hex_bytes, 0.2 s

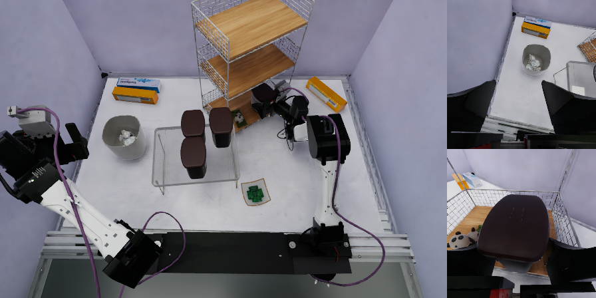R 146 873 729, -67 2 74, 74 2 67, 74. L -444 626 379, -15 42 90, 99 0 16, 89. Camera 940, -1 87 49, 100 2 0

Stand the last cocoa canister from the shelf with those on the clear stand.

8357F3722800800800A3F800800800800800800061
